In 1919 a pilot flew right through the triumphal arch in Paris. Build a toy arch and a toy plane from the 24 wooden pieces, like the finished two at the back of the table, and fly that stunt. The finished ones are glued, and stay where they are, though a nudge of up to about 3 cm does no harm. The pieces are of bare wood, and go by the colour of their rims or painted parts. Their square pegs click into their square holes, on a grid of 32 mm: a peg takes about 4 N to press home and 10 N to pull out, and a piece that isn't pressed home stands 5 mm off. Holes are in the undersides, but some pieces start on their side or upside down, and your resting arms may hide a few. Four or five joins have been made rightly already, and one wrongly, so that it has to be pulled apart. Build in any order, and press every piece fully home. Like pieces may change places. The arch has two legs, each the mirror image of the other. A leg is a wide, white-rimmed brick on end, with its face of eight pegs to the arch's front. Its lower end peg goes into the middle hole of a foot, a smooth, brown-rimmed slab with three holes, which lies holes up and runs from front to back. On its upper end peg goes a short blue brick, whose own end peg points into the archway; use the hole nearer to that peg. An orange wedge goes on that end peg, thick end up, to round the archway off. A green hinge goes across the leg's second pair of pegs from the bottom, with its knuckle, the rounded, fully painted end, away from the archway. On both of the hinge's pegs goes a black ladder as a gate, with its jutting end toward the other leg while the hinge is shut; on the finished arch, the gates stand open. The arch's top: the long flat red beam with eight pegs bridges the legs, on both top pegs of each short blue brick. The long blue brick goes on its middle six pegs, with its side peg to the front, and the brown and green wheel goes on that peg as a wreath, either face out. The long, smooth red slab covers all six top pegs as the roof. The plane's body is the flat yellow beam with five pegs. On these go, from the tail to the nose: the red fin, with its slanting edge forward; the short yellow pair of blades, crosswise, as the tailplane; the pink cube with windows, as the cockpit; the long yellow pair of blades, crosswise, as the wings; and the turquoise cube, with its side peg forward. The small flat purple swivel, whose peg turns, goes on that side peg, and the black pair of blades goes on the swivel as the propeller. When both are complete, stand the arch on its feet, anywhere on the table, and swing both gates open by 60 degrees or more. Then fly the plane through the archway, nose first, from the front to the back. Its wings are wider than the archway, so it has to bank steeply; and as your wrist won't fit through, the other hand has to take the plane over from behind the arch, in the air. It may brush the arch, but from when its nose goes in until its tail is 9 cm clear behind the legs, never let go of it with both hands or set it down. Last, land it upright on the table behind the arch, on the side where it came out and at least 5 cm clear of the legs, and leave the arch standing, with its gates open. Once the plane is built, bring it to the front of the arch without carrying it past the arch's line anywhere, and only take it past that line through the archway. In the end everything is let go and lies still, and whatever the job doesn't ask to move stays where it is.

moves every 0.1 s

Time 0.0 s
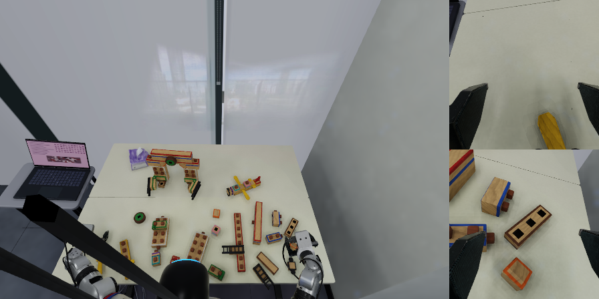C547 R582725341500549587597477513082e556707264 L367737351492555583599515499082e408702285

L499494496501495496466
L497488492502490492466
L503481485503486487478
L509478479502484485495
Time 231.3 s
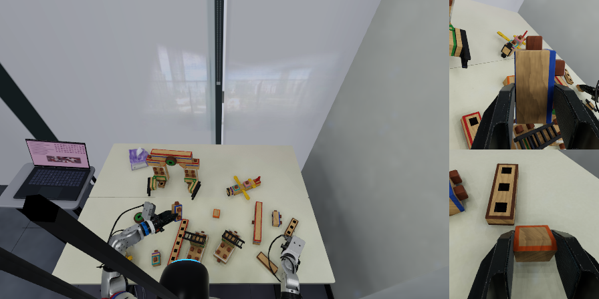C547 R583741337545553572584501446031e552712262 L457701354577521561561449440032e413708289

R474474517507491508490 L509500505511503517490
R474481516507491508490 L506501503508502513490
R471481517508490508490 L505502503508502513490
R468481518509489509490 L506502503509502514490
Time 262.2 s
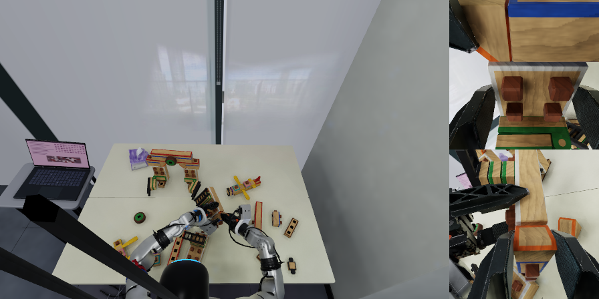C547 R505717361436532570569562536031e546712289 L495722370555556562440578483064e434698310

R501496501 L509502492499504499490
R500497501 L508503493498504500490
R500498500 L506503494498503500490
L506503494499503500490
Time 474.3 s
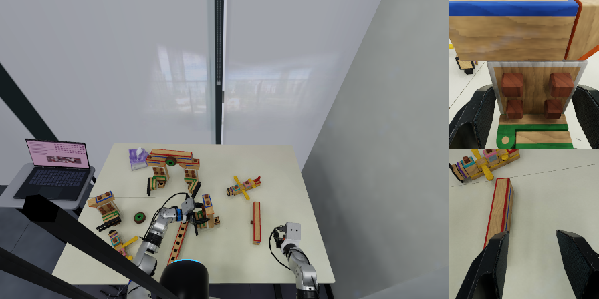C547 R562713341495556583599514496041e561693261 L488719363593527524526498403063e434706307

R513499497500505493500 L495497506501497501490
R514501496500506493500 L495497505
R513500496500505494500 L497498504
R513500496501505494500 L498499503
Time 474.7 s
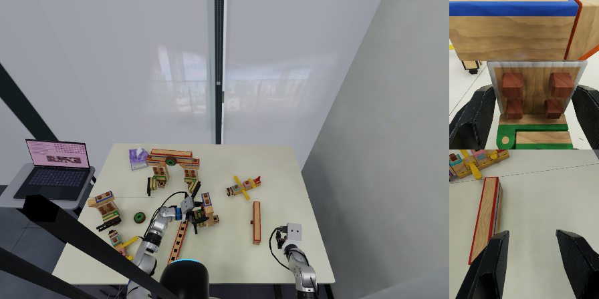C547 R565713340502557582599507492041e561693260 L488719364593527526527498404063e434705307

R513500496501505494500
R513500496501505494500
R510499497500504496500
R507499498500503498500
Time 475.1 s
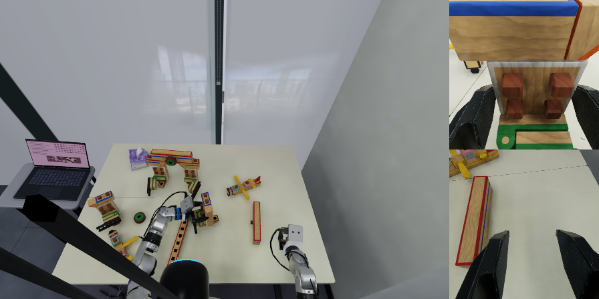C547 R568713339508556582599502489041e561693259 L487719365592528526528498404063e434705307

R505499499
R504500499
R504500499
R504500499
R503500499
R503500499
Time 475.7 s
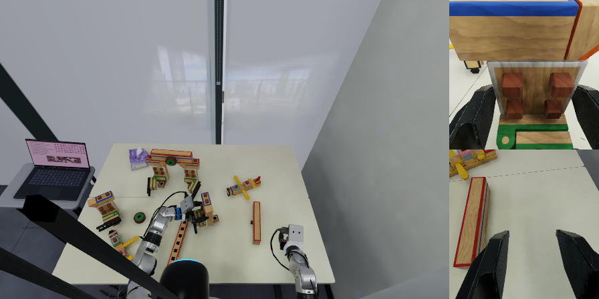C547 R568713339509556582599502488041e561693259 L487719365592528526528498404063e434705307

R502500499
hold
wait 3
L500505499
L500508499
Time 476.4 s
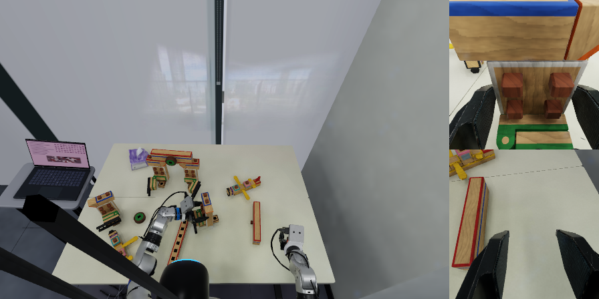C547 R569713339510556582599502487041e561693259 L487719365592527526528498404063e434705307

L500510499
L500512499
L500510499
L500510499
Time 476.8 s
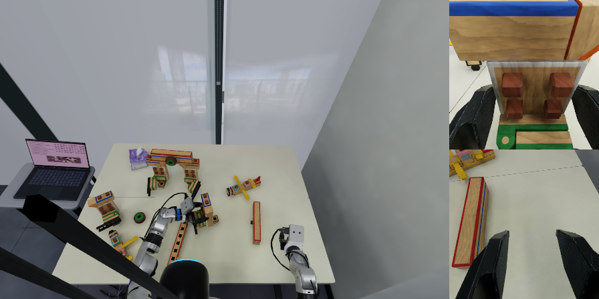C547 R569713339510556582599502487041e561693259 L487721365592527527529499404063e435706307

L500511498
L501511498
L501509498500501500514
L501506498500501500511
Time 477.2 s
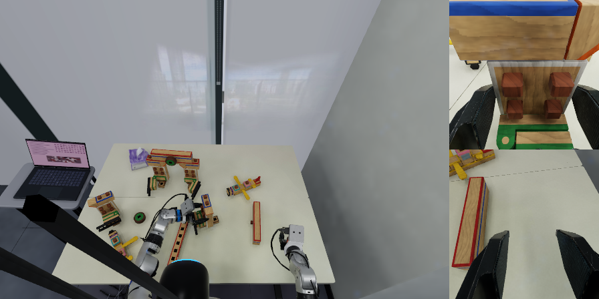C547 R569713339510556582599502487041e561693259 L487723365593526527528500404068e435706307

L500505498499501501509
L499506498
L499506498
L499507498
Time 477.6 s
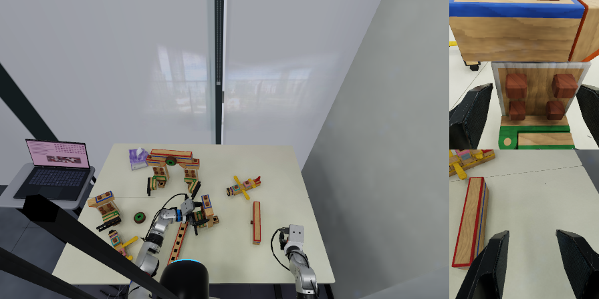C547 R569713339510556582599502487041e561693259 L487723365593526527527500404073e436706307

L499506498
L499505499
L500503499
L499502500
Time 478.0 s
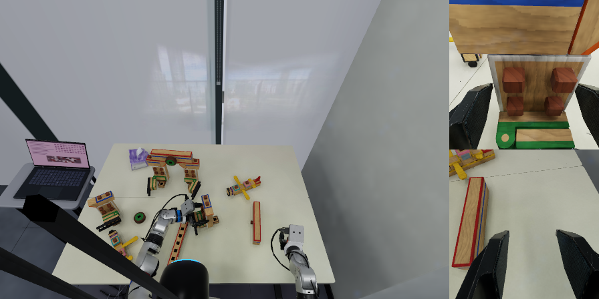C547 R569713339510556582599502487041e561693259 L487724365593527526527499404073e435706307

hold
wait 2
L497495499
L493490498
L488482496
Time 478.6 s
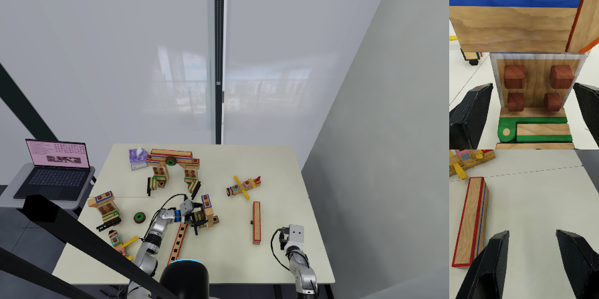C547 R569713339510556582599502487041e561693259 L485723364592529526527499404073e433706307

L486475495
L480466493
L475459491
L478456483503505502475
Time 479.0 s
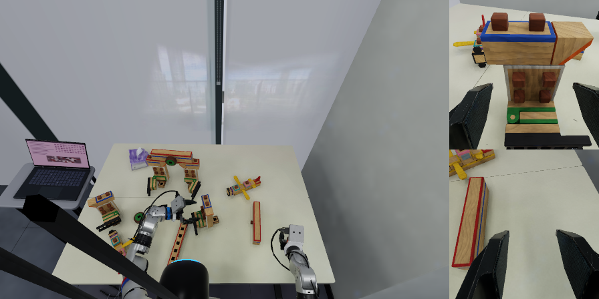C547 R569713339510556582599502487041e561693259 L477713362592530526527500404068e426703305

L486456476507511505475
L496466473510515509484
L500476474510516510500
L502488477510515512500
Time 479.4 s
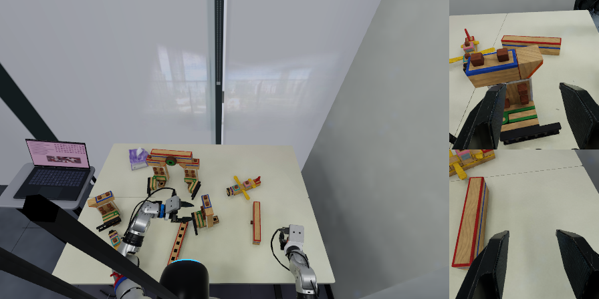C547 R569713339510556582599502487041e561693259 L476702353592537513510512401048e421697304

L501494480511514513500
L501499482512514513500
L500500484513514513500
L498503486513513513500
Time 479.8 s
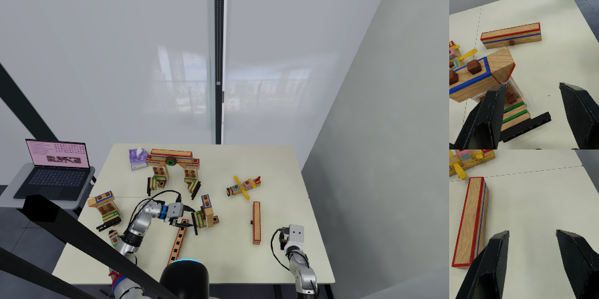C547 R569713339510556582599502487041e561693259 L476702346587550503489525404048e420694304

L497504487513513513500
L496505488513513512500
L495505489514513512500e493487497
L493506491514513512500e493486497
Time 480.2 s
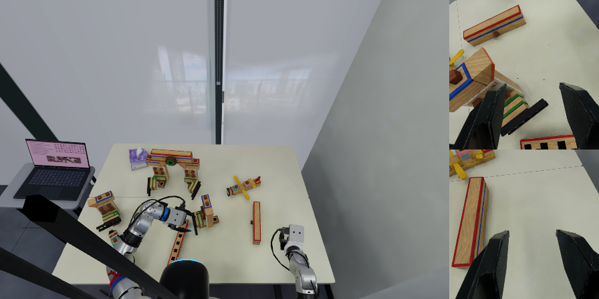C547 R569713339510556582599502487041e561693259 L475704342577563499469536412048e419692304

L493508490513514511500
L495509490512515510500
L491508492513515511500
L490508493513515511500
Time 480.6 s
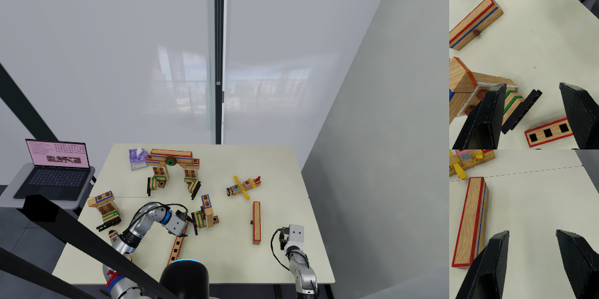C547 R569713339510556582599502487041e561693259 L473708338569572495450541424048e418689303

L490508493513515511500e495487497
L489509494513515510500e495486497
L489510493511516510500
L491511492509517509500
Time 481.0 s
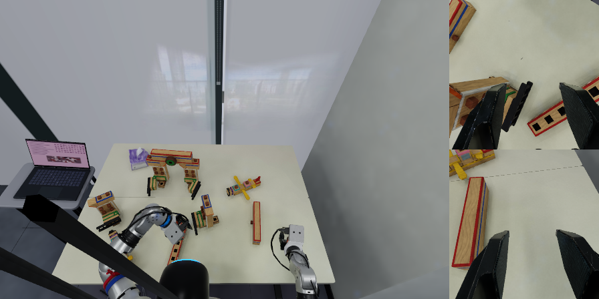C547 R569713339510556582599502487041e561693259 L469712335556583493429543444048e417686303

L489510495510516510500
L488510496510517510500
L488510497509517510500e501489501
L488511498509517511500e502487501
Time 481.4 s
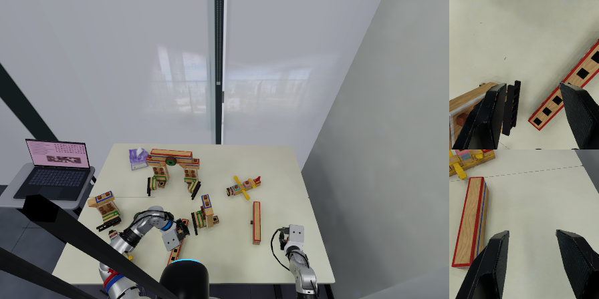C547 R569713339510556582599502487041e561693259 L466715332544589492415538464048e417685303

L487513498508516511500
L488516498506516511500
L488514501507516512500
L488513503507516513500e507492505
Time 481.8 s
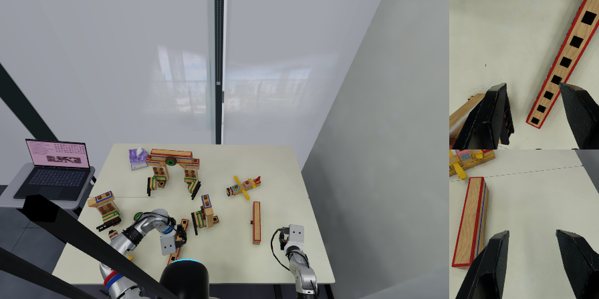C547 R569713339510556582599502487041e561693259 L462721331529595492405528486048e418683304

L487514505507515513500e507490505
L486518506506515514500
L487523506505514514500
L491514506504509509500
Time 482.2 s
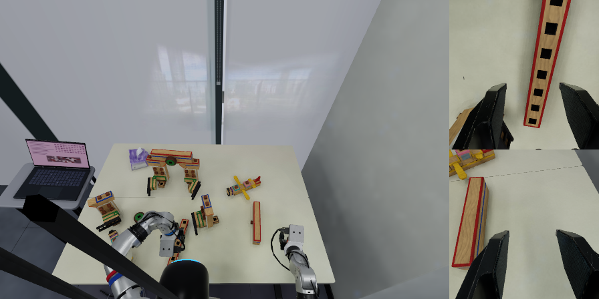C547 R569713339510556582599502487041e561693259 L458726332511599495401511508048e421681307

L493513505503505506500
L495512504502503503500e503495502
L497514504502503503500e504494502
L496512504501502503500
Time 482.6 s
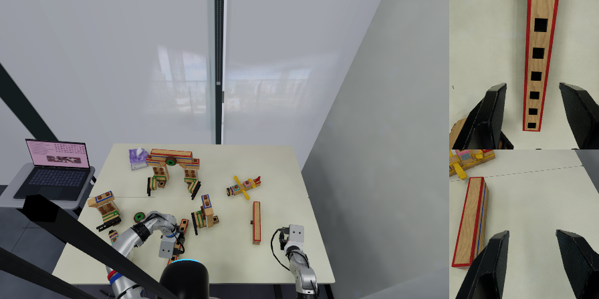C547 R569713339510556582599502487041e561693259 L456731333504600498401504516048e423680308

L496512503501500503500
L498508504501500502500
L498508504501500502500
L499508504501501501500
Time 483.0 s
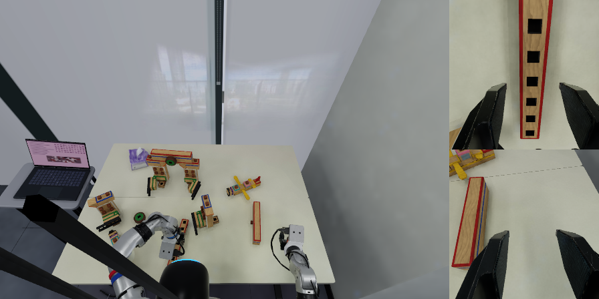C547 R569713339510556582599502487041e561693259 L455734333500600498402501518048e424681308

L498507503e502498501
L499504503e501496501
L499501503
L499500503
